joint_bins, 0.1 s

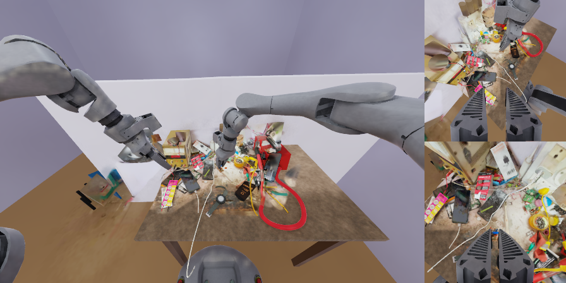R joints 43 -28 -103 -86 139 -57 -45, 543 -19 139, 18 13 -97, 56 -83 0, 19. L joints -57 88 88 -134 -75 79 -33, 424 232 295, 20 -33 -92, -81 -59 4, 59. Base. Camera 54 26 663, 82 0 -58, -1 -100 -2

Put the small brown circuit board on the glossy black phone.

128 128 128 128 128 128 128 33 98 128 160 128 132 128 125 128 128 128 128
